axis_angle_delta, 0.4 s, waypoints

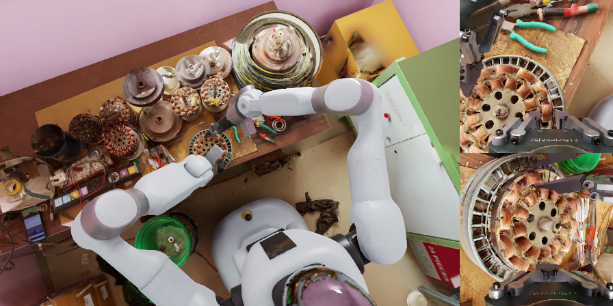R 513 29 497, 6 65 -76, -2 76 65, 0. L 403 17 495, 13 -32 -94, -93 -36 -1, 20. Camera 231 59 1735, 14 -7 -99, -44 -90 0

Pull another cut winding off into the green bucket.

right position: -0.2 -0.3 -0.6; rotation: -0.99 0.11 -0.03 0.8
left position: 0.2 -0.1 -0.2; rotation: -0.47 -0.29 0.83 0.2; gripper: 1.9
